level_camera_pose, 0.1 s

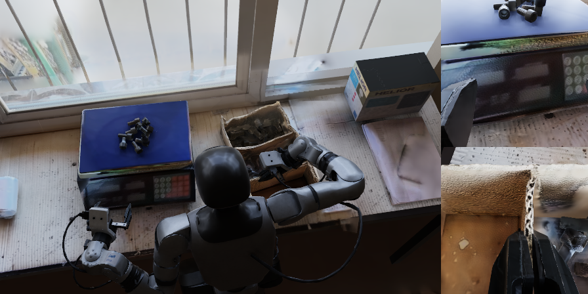R 126 1225 601, -67 70 -22, -32 -1 95, 4. L -293 1152 479, 12 26 96, 99 -6 -11, 80. Camera 1319, 0 86 50, 100 0 0
R532806400433570478468499595004 L427788370512526596599494489080

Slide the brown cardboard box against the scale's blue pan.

R531807400433571476467500594000
